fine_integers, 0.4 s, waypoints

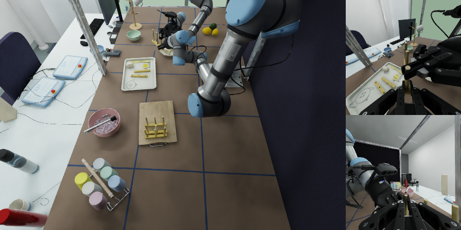R 492 -25 317, 44 90 -1, 90 -44 -2, 9. L 494 -24 245, 49 -61 -62, -78 -62 -1, 18. Camera 357 1109 1015, 3 -57 -82, -100 -4 -1
49225,-2543,31656,-15521,-9472,-15199,872,49412,-2387,24483,22809,-11110,11067,1789

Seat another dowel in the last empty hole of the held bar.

49226,-2524,31561,-15513,-9486,-15184,2372,49432,-2430,24579,22789,-11104,11081,21
